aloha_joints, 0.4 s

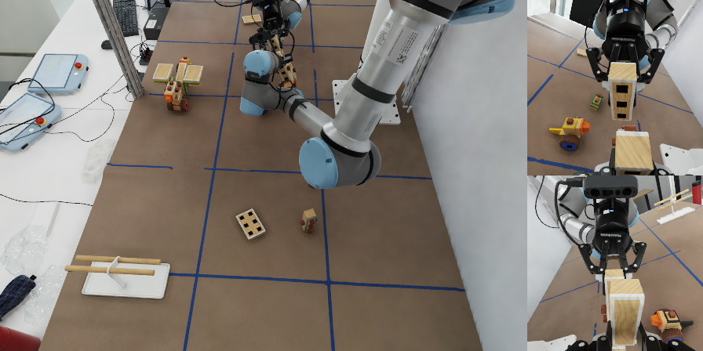R joints 37 -59 86 -9 134 31, 383 -30 239, -17 84 -52, 92 -6 -39, 31. L joints -38 -122 -85 -171 -138 -29, 371 56 230, -24 -80 -55, -92 1 39, 32. Camera 385 1124 1007, 2 -57 -82, -100 -4 0
[-0.668, -2.126, -1.483, -2.993, -2.415, -0.506, 0.37, 0.650, -1.032, 1.496, -0.158, 2.344, 0.547, 0.36]

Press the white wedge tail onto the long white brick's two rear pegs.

[-0.668, -2.126, -1.483, -2.993, -2.415, -0.506, 0.00, 0.627, -0.974, 1.437, -0.096, 2.340, 0.559, 0.00]
